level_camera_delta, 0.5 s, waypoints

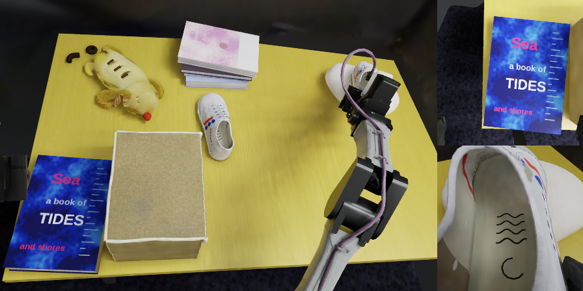R 520 711 635, 39 52 76, 90 -5 -42, 66. L -295 547 248, -4 88 47, 99 -1 10, 90. Camera 853, 12 84 52, 99 -14 0

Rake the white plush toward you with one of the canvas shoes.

R458521391486502506460 L500500500
